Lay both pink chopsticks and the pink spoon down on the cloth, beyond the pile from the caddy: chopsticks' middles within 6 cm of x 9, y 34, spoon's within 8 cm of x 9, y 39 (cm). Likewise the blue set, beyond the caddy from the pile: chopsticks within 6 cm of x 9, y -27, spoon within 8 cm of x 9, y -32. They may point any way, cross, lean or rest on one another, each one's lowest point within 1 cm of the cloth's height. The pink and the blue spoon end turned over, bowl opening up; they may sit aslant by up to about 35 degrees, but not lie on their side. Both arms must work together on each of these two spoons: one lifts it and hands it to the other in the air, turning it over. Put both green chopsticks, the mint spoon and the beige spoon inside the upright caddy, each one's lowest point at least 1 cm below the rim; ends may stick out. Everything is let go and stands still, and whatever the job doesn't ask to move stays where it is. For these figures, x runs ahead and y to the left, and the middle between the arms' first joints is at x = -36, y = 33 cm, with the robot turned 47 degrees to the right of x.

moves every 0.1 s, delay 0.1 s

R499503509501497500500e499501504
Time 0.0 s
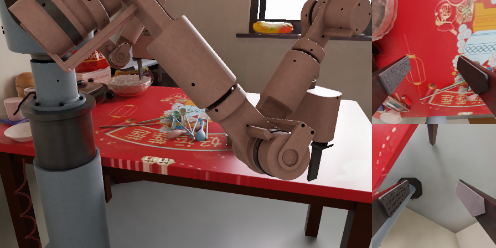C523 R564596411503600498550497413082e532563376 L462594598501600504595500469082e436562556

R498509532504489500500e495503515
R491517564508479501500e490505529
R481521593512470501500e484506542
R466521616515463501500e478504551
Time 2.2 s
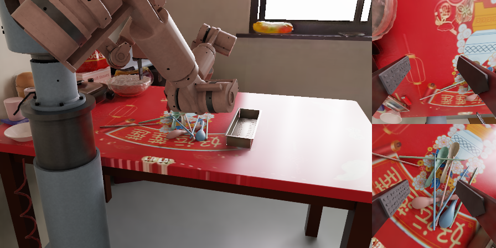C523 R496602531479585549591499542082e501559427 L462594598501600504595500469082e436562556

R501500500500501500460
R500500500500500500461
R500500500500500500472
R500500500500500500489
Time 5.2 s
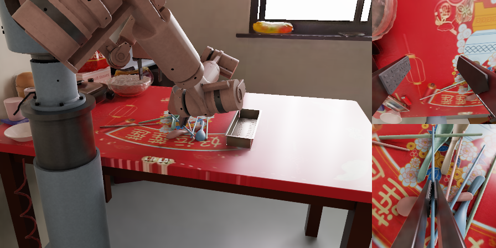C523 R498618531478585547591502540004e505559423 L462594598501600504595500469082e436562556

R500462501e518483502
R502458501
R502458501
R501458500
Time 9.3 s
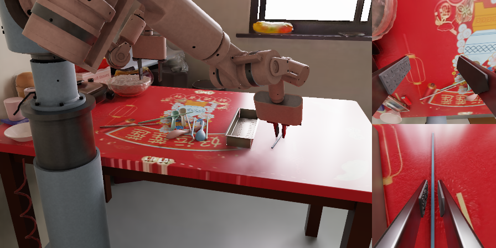C523 R586622517527585545587498451016e524543421 L462594598501600504595500469082e436562556

R500475500500500500515
R501467500500500500515
R502464500
R501464500
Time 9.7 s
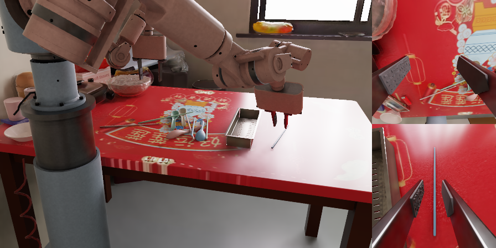C523 R586611517527585545587499451030e526542420 L462594598501600504595500469082e436562556

R501479500
R501494500
hold
hold
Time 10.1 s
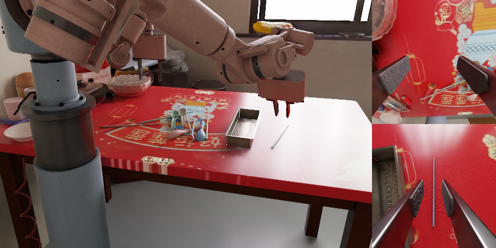C523 R586603518527585546587498451030e527540420 L462594598501600504595500469082e436562556

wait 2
L503501499501502500500e499501500
L511502496502508499500e497504501
L521505491503515499500e494507502
L529509482504521500500e492509502
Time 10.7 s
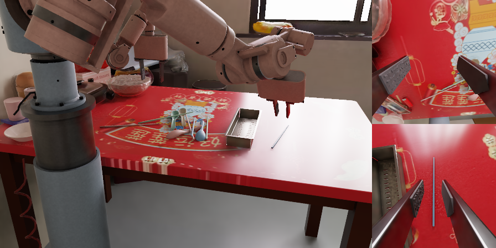C523 R586603518527585546587498451030e527540420 L466594597502600505592500461082e435563556

L532514471504526500500e489512502
L530520458502530501500e488514501
L523526447500531503500e487514500
L514530440498530504500e487513500
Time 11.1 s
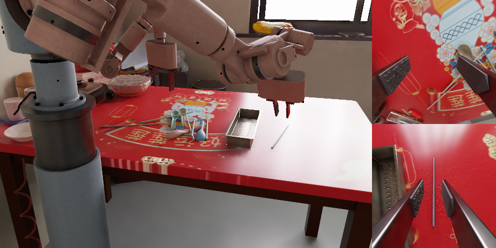C523 R586603518527585546587498451030e527540420 L479601582505600508570502428082e431568557

L504531438497528505500e487513499
L496529443497524505500e489511498
L492524455497518505500e492508498
L492515473498511504500e495505499
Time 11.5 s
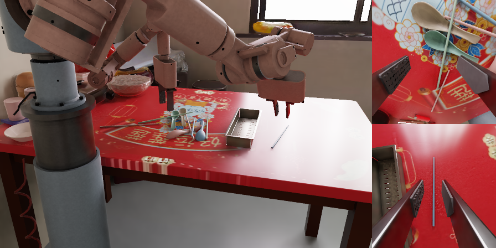C523 R586603518527585546587498451030e527540420 L481612558501600502538502407082e426572556

L496505490499504501500e498502500
L499501498
hold
hold
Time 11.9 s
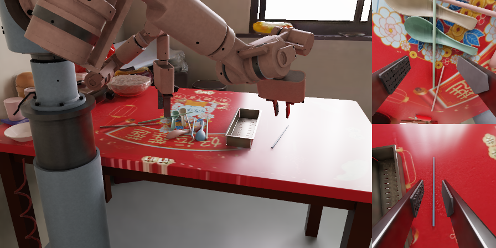C523 R586603518527585546587498451030e527540420 L480615553499600501532501405082e425574556

hold
L500500500500500500460
L500500500500500500460
L500500500500500500460
L500500500500500500472
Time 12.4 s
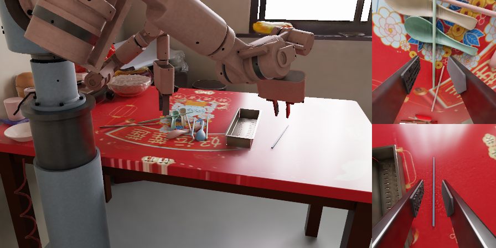C523 R586603518527585546587498451030e527540420 L480615553499600501532501405038e425574556

L500500500500500500489
hold
hold
hold
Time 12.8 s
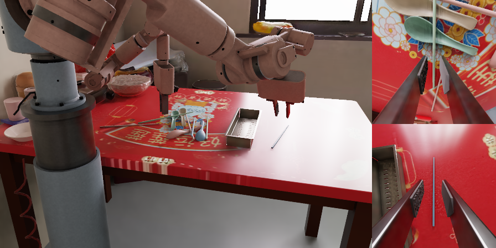C523 R586603518527585546587498451030e527540420 L480615553499600501532501405020e425574556

hold
L502506501
L503512502502501500500
L502509501
L500509500e497500510
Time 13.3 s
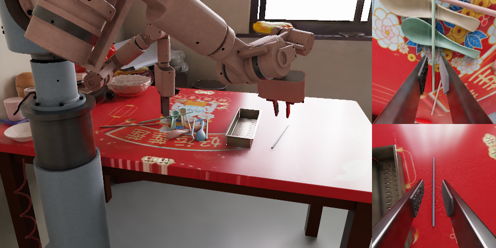C523 R586603518527585546587498451030e527540420 L481618553499600502531502405019e424574557

L500512500e494501512
L499511502
L499507501
L499505501
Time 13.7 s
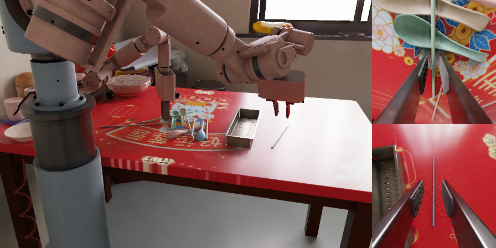C523 R586603518527585546587498451030e527540420 L481622554499600502531503405019e422575559

L500503500500500500481
L500501500500500500481
Le501498505
hold
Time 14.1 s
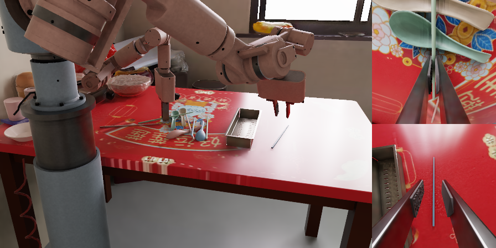C523 R586603518527585546587498451030e527540420 L481623554499600502531502405004e422575559

hold
L500492500
L500485500
L500478500
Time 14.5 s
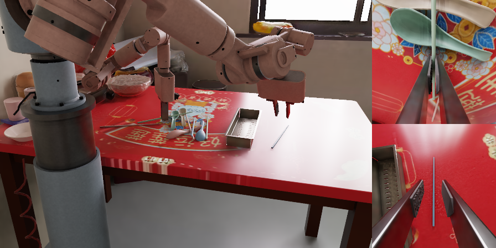C523 R586603518527585546587498451030e527540420 L480621554499600503531503405004e422574560

L501472500
L501470499
L502470499e515483511
L502482500e509488512
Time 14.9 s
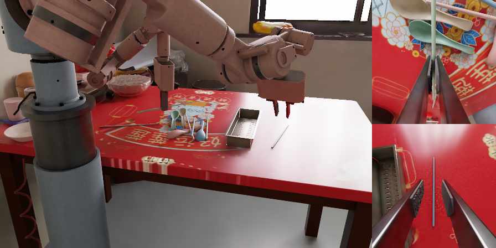C523 R586603518527585546587498451030e527540420 L480610553499600502531502405004e427571560

L501494502
hold
hold
hold
hold
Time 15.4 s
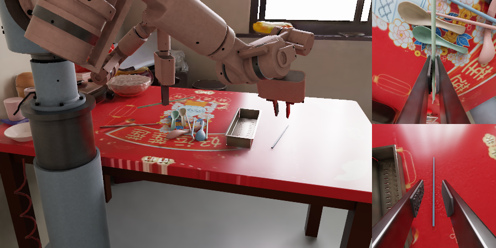C523 R586603518527585546587498451030e527540420 L481607554500600502531502405004e429568563

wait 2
L504501498499499500497e502499500
L515502493498496498497e505496499
L529503487497492496497e510492497
L541503481495488495497e514488496
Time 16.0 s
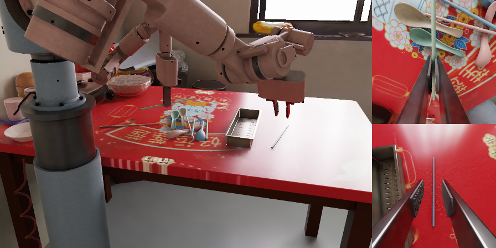C523 R586603518527585546587498451030e527540420 L485608552501600500536500407004e430567562

L551503476493485494497e517485494
L559503473492483492497e519483493
L563503472491481492497e520480493
L564501472490480492497e521478492
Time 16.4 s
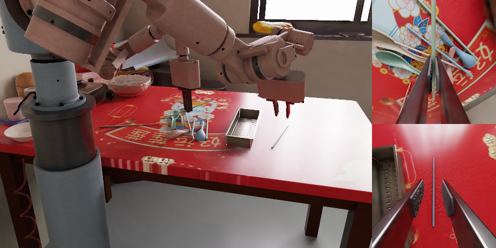C523 R586603518527585546587498451030e527540420 L507610542512599491557486419004e437561560

L564499473489479493497e521477491
L562498476489478493497e520476490
L558496479489479493497e518477490
L552495483489481494497e516478491
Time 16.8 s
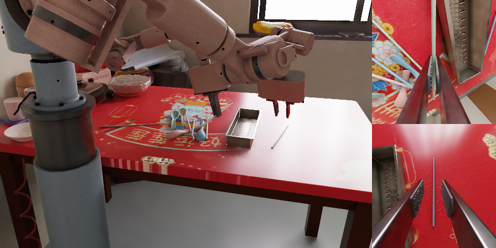C523 R586603518527585546587498451030e527540420 L534610531527595482578468446004e445551557

L544495487491483495497e513480492
L536494492493486495497e510484493
L526496495494490497497e507488495
L514497497497494498497e505492497
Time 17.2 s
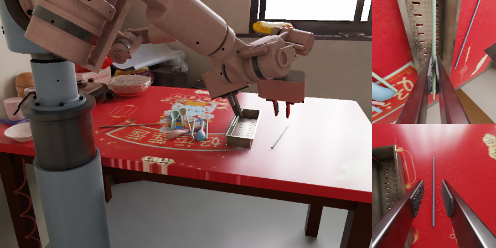C523 R586603518527585546587498451030e527540420 L552609526538590478585456471004e450544554

L506497498e501498499
L501500500
hold
hold
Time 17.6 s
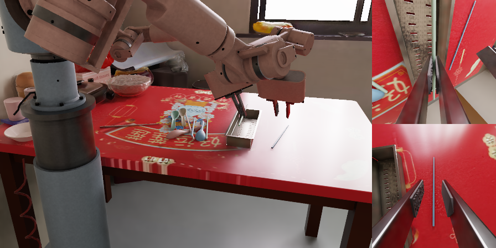C523 R586603518527585546587498451030e527540420 L554608526541589478585454475004e451543553

hold
L501505500
L501512500
L500514501
L500511500e501494508
L500511500e502493510
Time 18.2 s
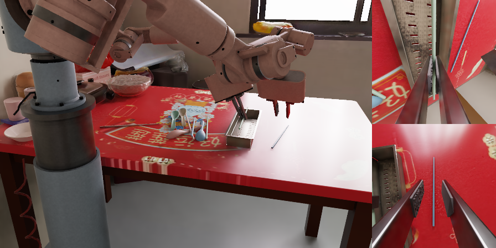C523 R586603518527585546587498451030e527540420 L555612525541588477585454475004e451543553

L499514503
L500514503
L500514500
L500511499
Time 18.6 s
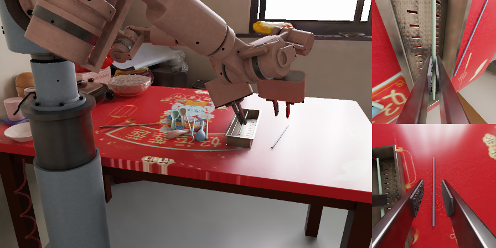C523 R586603517527585546587498451030e527540420 L555617527541588478585454475004e451542555

L499508500e502494504
L499505500e502493505
L499504502500500501514
L501500501500500501512
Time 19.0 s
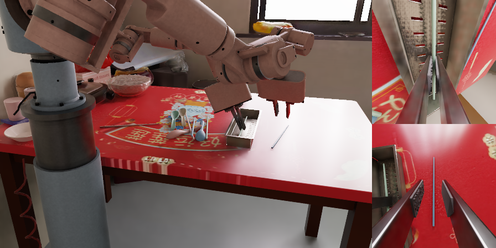C523 R586603517527585546587498451030e527540420 L554621526540589478586455475007e451541555

hold
hold
hold
hold
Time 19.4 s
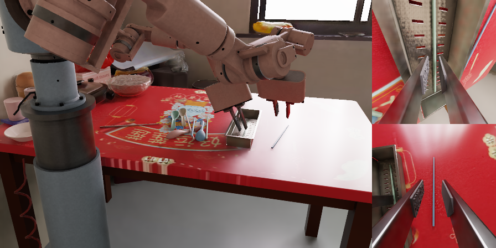C523 R586603517527585546587498451030e527540420 L554621526540589478586455475016e452540555

L500493500
L500486500
L500475500500500499514
L500468501500500499514
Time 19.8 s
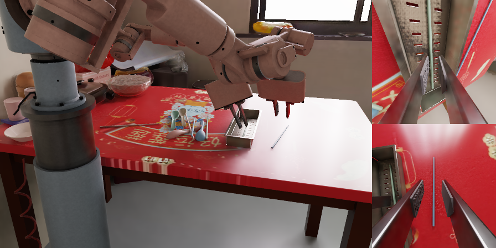C523 R586603517527585546587498451030e527540420 L555616525540589477586455475020e452539556

L500467502500501500505
L501466501
L501479500
L501494500
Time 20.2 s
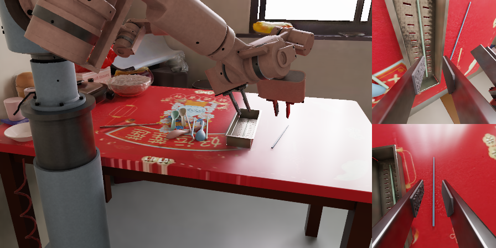C523 R586603517527585546587498451030e527540420 L555603526541588477585454474029e453536559

hold
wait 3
L498497504501501500500e499503501
L493491515505505499500e495509502
L488483531510508498500e492516503
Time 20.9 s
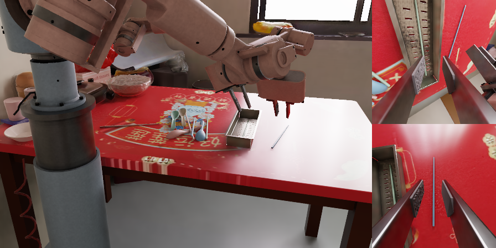C523 R586603517527585546587498451030e527540420 L554601527540589478584455472029e452536560

L483479548512507498500e490520502
L479480559512503499500e489521502
L477485557510500501500e490517501
L482492538506499501500e494511500
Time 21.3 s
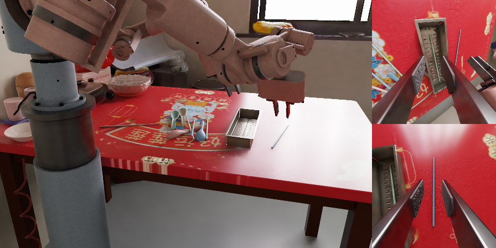C523 R586603517527585546587498451030e527540420 L546592548540591490581460456029e449543561

L493498515e497505500
L498501503
hold
hold
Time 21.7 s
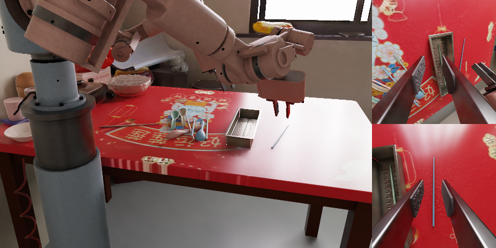C523 R586603517527585546587498451030e527540420 L543591555540591494581462456029e447546561

hold
R489502506500498500500e497501503
R459508522499493500500e488508507
R420515539499487500500e477515513
R381517551500482501500e467521516
R356515550501479502500e461523517
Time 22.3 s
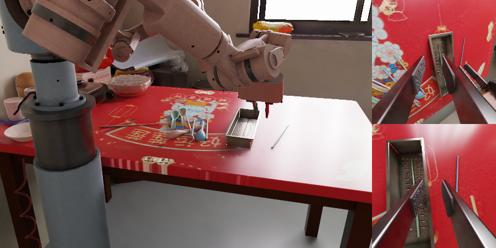C523 R563607528521585548593498462030e521544423 L543591555540591494581462456029e447546561

R347510542502478503500e459521516
R354503529503479503500e462517514
R379498516503482502500e469513510
R423497507502489502500e480507507
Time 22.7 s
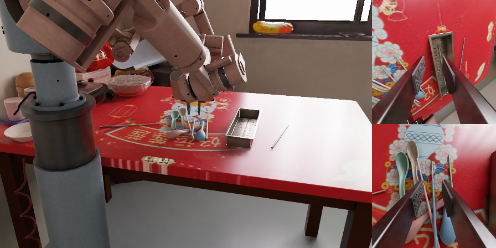C523 R503610543503584554600502491030e506552429 L543591555540591494581462456029e447546561

R469498502500496501500e491502504
R494499500
hold
hold
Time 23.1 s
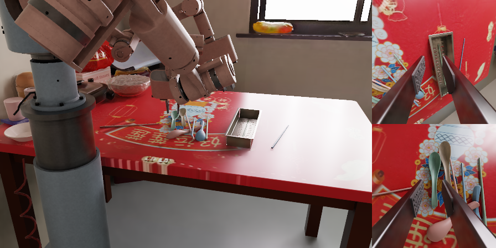C523 R489610544498584555600504498030e502554430 L543591555540591494581462456029e447546561

hold
R501506501500500500495
R501512502500501499495
R501514502
R499509501
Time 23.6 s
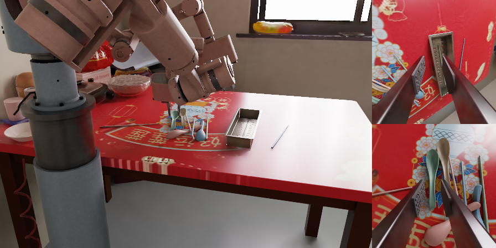C523 R490613544499584554600503497027e501554430 L543591555540591494581462456029e447546561

R499509501
R499512501e503500498
R500515500e504500498
R501514500
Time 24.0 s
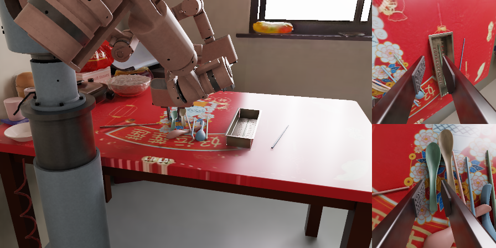C523 R490618544499584555600503497027e500555430 L543591555540591494581462456029e447546561

R500508499
R499505499
R499505500
R500503500501500500474
